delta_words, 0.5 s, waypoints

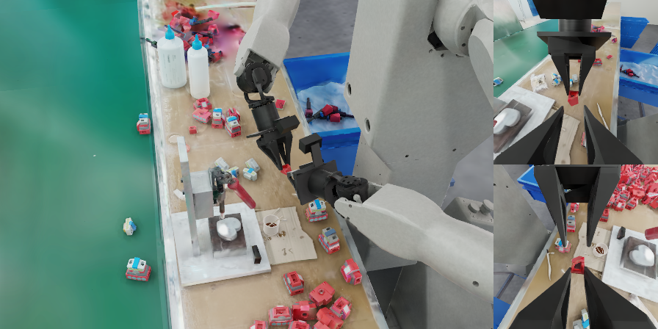R 87 899 905, 34 73 -59, -86 0 -51, 20. L 114 886 862, -45 47 76, 86 0 51, 32. Camera 1027, 0 71 71, 100 0 0

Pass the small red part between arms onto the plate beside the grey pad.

R right 3 down 2 away 1 tipaway 0 close 7 L left 1 tipaway 0 open 1
